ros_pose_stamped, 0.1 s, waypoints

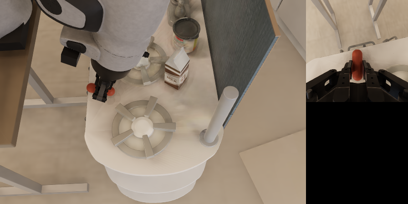R 201 -138 41, -33 9 -94, 26 96 0, 19. Camera 300 -442 556, 1 45 -89, 100 -7 -2
pose: {position: {x: 0.2006, y: -0.1377, z: 0.0406}, orientation: {x: -0.131, y: -0.976, z: -0.023, w: 0.171}}
gripper: {position: 0.0189}

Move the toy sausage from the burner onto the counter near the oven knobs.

pose: {position: {x: 0.2046, y: -0.1388, z: 0.0293}, orientation: {x: -0.127, y: -0.976, z: -0.024, w: 0.174}}
gripper: {position: 0.0000}
